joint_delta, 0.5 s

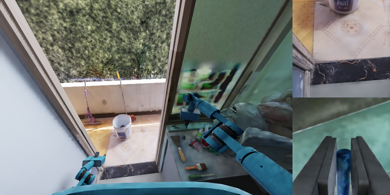R joints 163 -93 42 20 45 -87 -149, 648 -363 42, 0 0 -100, -24 -97 0, 9. L joints -82 -93 99 -73 26 23 -26, 512 420 -215, 70 1 -71, 0 -100 -2, 72. Torso joints 373. Base. Camera 57 0 742, 82 -1 -57, -2 -100 -1

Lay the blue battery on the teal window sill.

R511480497439503533477491 B500500500
